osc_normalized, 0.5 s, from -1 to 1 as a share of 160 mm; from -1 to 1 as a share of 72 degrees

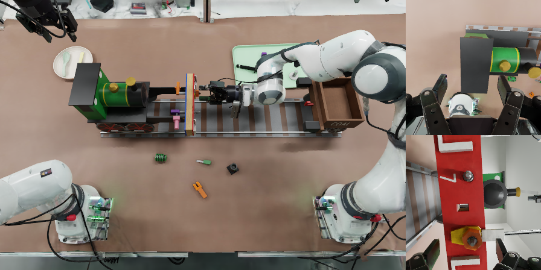R 436 42 146, 3 100 1, 3 -1 100, 76. L 445 457 456, -1 1 -100, 3 -100 -1, 70. Camera -92 21 1039, 35 1 -94, 0 -100 -1

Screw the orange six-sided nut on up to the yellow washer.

[0.000, 0.003, 0.002, -0.008, -0.711, 0.001, -0.77, 0.000, 0.000, 0.000, 0.000, 0.000, 0.000, -0.63]
